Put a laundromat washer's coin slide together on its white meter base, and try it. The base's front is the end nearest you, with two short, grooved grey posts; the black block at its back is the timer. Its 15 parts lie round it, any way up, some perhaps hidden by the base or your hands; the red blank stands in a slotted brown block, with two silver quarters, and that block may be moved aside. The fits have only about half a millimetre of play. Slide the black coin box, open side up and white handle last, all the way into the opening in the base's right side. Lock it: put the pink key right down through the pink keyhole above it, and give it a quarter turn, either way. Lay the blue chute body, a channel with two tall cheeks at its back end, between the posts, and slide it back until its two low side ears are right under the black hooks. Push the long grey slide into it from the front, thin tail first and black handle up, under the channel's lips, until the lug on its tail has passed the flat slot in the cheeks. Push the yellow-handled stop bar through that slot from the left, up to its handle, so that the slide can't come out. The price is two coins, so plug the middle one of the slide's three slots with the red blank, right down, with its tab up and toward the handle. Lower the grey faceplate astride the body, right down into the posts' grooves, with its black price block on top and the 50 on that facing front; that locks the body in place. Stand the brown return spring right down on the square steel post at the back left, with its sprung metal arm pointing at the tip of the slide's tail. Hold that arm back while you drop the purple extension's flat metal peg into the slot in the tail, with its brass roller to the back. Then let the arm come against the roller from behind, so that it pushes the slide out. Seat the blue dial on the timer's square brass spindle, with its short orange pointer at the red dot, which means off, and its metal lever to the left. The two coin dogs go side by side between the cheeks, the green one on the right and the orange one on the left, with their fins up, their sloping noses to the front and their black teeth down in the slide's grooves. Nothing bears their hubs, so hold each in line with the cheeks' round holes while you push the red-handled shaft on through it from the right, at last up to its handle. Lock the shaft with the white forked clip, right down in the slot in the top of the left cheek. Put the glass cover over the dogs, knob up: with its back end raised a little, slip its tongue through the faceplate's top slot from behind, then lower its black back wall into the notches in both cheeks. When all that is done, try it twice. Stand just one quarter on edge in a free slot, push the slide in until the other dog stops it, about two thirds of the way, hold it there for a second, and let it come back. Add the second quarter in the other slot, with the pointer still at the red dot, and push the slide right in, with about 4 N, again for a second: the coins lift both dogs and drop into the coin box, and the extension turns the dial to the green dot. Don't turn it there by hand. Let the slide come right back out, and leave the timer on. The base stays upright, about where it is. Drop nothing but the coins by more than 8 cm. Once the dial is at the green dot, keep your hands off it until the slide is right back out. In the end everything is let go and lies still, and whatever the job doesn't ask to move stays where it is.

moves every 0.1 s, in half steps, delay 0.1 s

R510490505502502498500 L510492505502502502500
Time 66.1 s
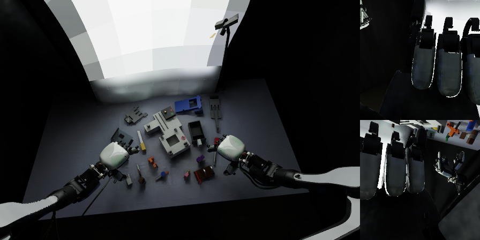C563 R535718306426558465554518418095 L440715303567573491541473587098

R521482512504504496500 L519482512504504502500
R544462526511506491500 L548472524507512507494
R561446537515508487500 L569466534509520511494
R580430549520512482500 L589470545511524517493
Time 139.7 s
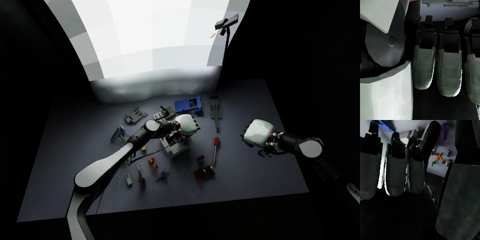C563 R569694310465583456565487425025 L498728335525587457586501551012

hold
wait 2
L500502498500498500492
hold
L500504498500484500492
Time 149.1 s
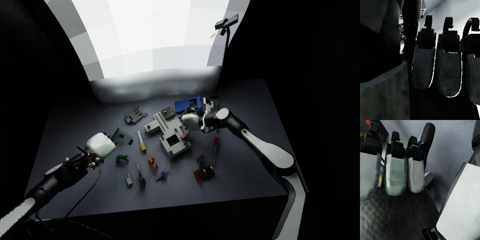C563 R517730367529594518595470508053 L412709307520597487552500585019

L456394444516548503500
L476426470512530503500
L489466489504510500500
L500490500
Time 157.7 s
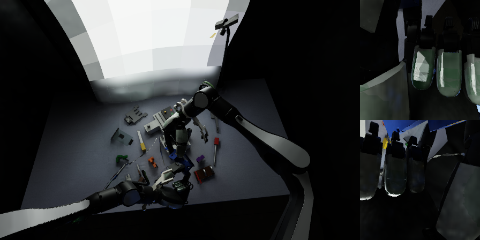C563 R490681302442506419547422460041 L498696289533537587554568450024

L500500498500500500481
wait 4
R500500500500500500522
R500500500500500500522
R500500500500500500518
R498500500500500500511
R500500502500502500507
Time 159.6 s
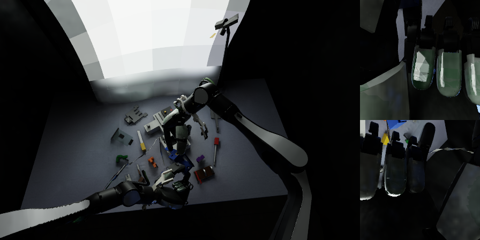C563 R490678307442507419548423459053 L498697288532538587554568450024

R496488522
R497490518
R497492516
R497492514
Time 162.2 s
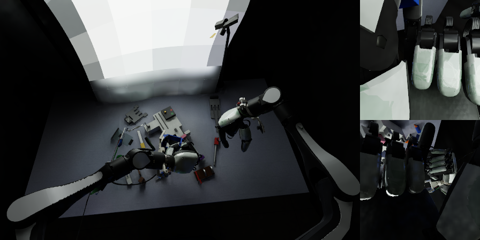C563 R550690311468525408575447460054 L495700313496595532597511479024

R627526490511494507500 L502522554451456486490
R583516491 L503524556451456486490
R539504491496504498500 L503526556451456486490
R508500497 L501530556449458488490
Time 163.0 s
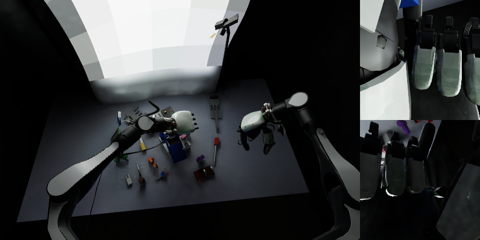C563 R569694309472529409579452461054 L493711336518592465590499543024

L504544522472480494490
L507528507484490497490
L508512497492498497490
L508500495
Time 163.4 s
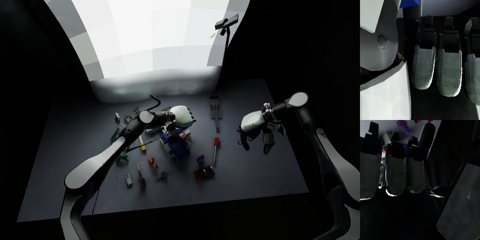C563 R569694309472529409578452461054 L493716339523588458586502551024

L504498494
L502500496
L502500496
L500500496
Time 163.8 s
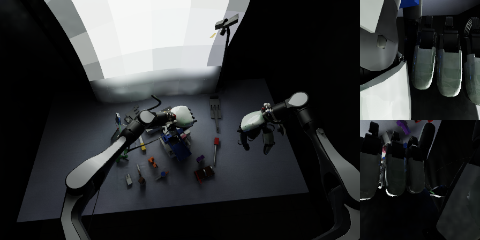C563 R569694309472529409578452461054 L494716339524587457586502551024

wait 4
L502502496
L504506496498502498490
L504506496
hold
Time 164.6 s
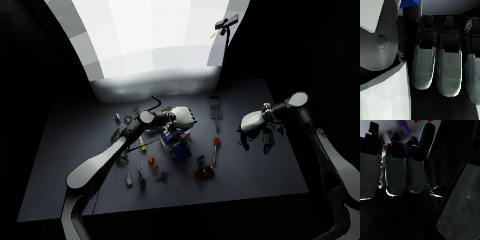C563 R569694309472529409578452461054 L494717338524586455587502550024

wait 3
L502498500502500500490
L500500502
L498502504
L500504502
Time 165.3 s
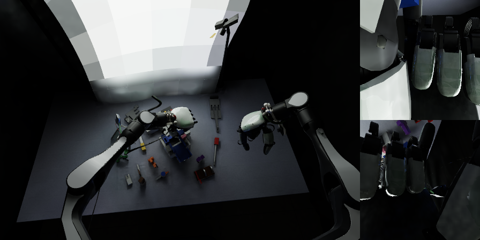C563 R569694309472529409578452461054 L494717338524586455587501550024

L500508502
L500510500
L500510500
L500510500
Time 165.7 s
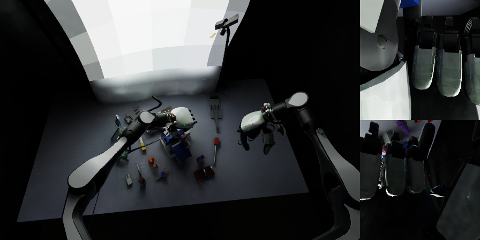C563 R569694309472529409578452461054 L494718338524586456587501550024

L500510500
L500506500
hold
hold
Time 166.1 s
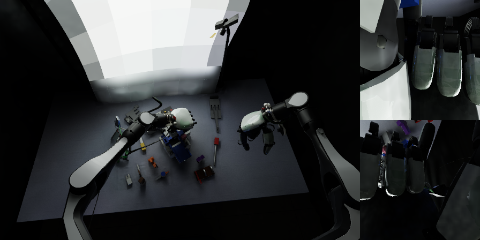C563 R569694309472529409578452461054 L494720338524586455587501550024

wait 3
L500504500
L500508500
L500512498
L500512498
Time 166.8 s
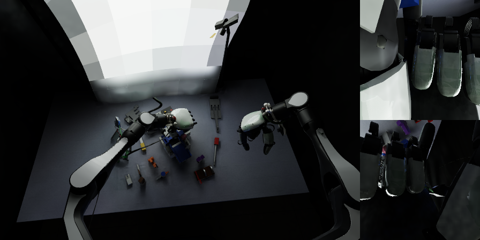C563 R569694309472529409578452461054 L494721338524586456587501550024

L500512498
L500512500
L500508500
hold
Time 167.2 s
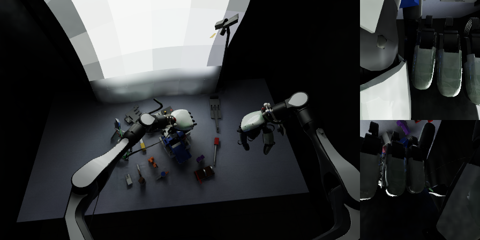C563 R569694309472529409578452461054 L494723338524586455587501550024

hold
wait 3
L498504502
L496506504
L496504506
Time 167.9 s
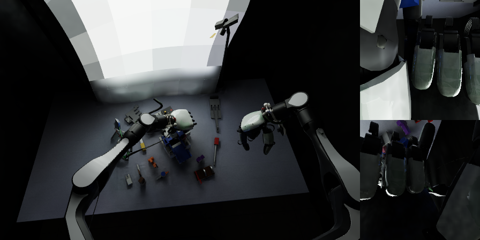C563 R569694309472529409578452461054 L494723338525586455587501550024

L496502506
L498502506
L498502506
L492502505500498502490
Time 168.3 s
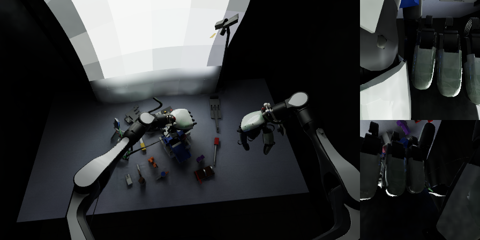C563 R569694309472529409578452461054 L494723339525586455587501549023

L488504505
L492504505
L498504504
L498504504
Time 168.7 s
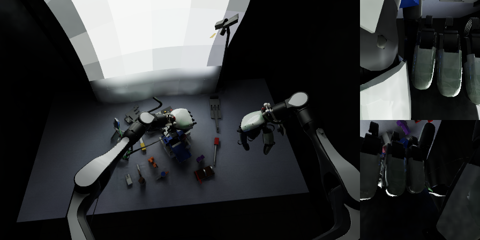C563 R569694309472529409579452461054 L494723339525585454587501549023

L496504506
L493506507
L491506509
L493506507
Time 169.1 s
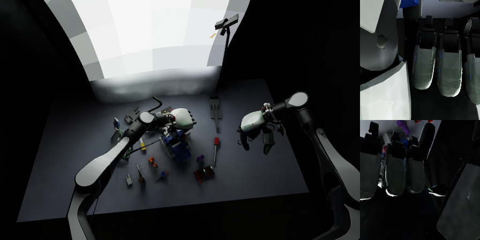C563 R569694309472529409579452461054 L494723339525585453587501549023

L493506507
L491506507
L491506507
L491506507
L493506507
L493506507
L494506505
L494506505
L494506505
L494504505
L494506505
L494506505
L494506505
L494504505
L496504500
L499504492
L499500494504498502490
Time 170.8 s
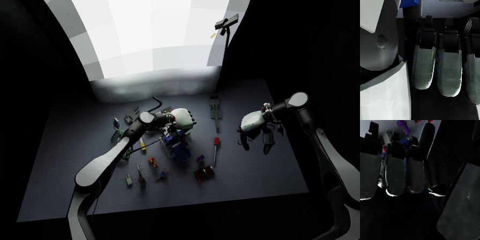C563 R569694309472529409579452461054 L494723339525586455587501549023

L498494496
L500494498
L502496500
L502496502
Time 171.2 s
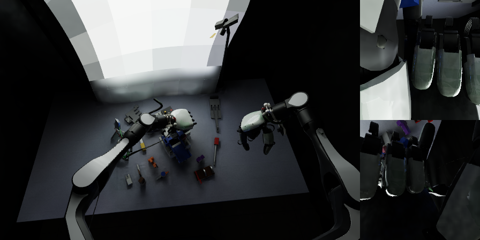C563 R569694309472529409579452461054 L494723339525586456586501551023

L498494506
L495494508
L495496510
L495496510
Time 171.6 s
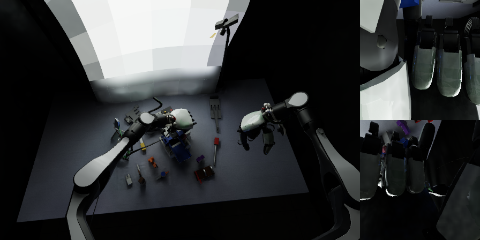C563 R569694309472529409579452461054 L494723339525585454587501550023

L495496510
L495496510
L495496510
L495496510
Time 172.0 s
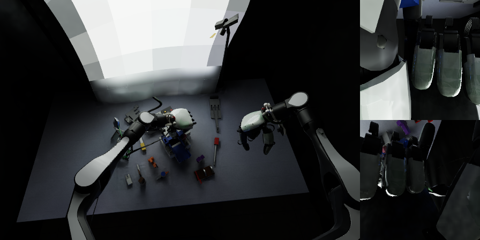C563 R569694309472529409579452461054 L494723339525585454587501549023

L495496510
L495498508
L495498508
L495498508
L495498508
L496498506
L498498506
L500498506
L498498506
L498498506
L498498506
L498498506
L498498506
L498498506
L498498506
L498502496
L499506488
L499504488
L499500490
L499500492498502500490
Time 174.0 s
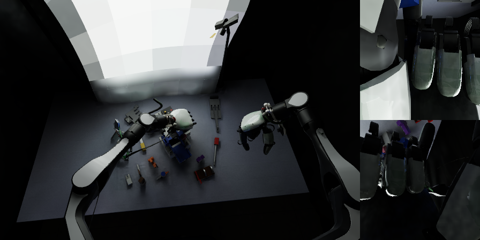C563 R569694309472529409579452461054 L494723339525587457586501551023

L501502490
L503500490
L505498492
L501500490
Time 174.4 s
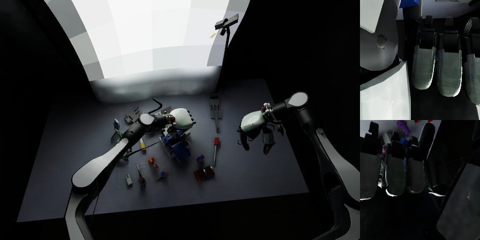C563 R569694309472529409579452461054 L493723340525587458586501551023

L499502486
L499502488
L497502488
L503500488
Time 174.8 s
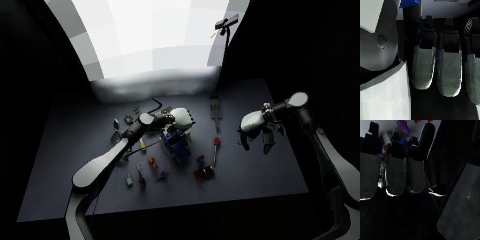C563 R569694309472529409579452461054 L493723340525587458586500551023

L507498489
L509496491
L509496491
L509498491
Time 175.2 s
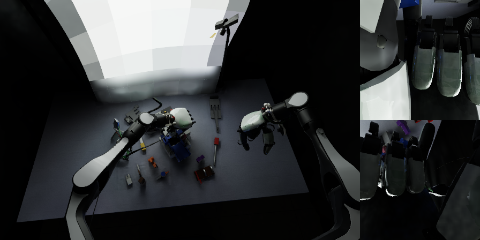C563 R569694309472529409579452461054 L493723340524587457586501551023

L507496491
L505496492
L503496492
L501498490
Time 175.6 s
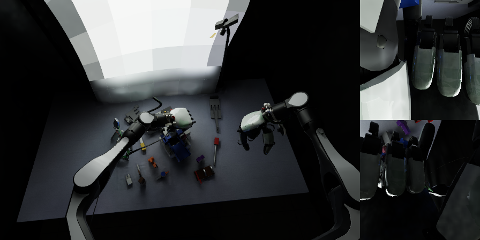C563 R569694309472529409579452461054 L493723341524587457586501551023

L501500486
L503502488
L505500490
L505498492
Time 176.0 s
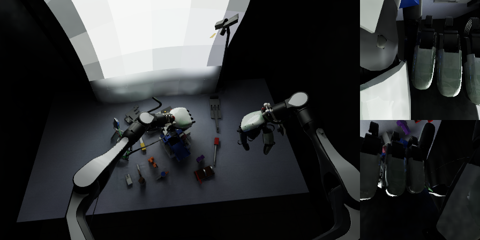C563 R569694309472529409579452461054 L493723341524587458586501551023

L505496492
L505498490
L507498487
L507498487
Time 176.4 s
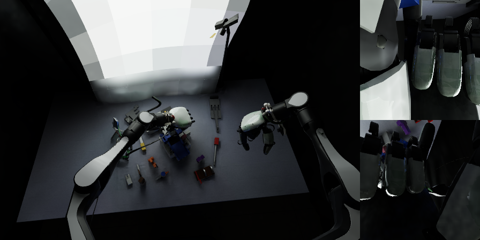C563 R569694309472529409579452461054 L492723342524587458586501551023

L507498487
L507498489
L507500491
L505500490
L505498492
L502498496
